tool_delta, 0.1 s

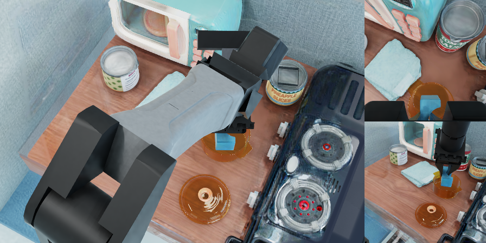R 63 786 375, -3 89 45, 100 3 0, 13. Camera 858, 0 90 44, 100 0 0

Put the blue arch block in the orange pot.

R507502502498504498487
